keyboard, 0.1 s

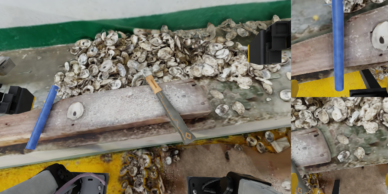R 271 243 214, 0 89 45, 100 0 0, 94. L -358 348 161, 4 98 21, 100 -2 -9, 93. Camera 545, -2 90 44, 100 2 0

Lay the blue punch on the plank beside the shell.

-
